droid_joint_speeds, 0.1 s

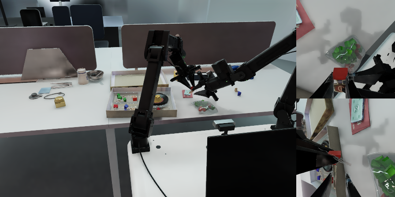R joints 50 82 36 13 7 77, 265 -3 86, 58 57 -58, -24 -56 -79, 23. L joints -33 124 109 -76 32 4, 304 -1 94, -35 -46 -82, -46 -68 58, 20. Camera -619 366 559, 87 -13 -48, -15 -99 0

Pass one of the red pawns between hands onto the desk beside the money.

[0.00, 0.10, 0.02, 0.07, 0.00, 0.00, 0.73, 0.00, 0.00, 0.00, 0.00, 0.00, 0.00, 0.91]
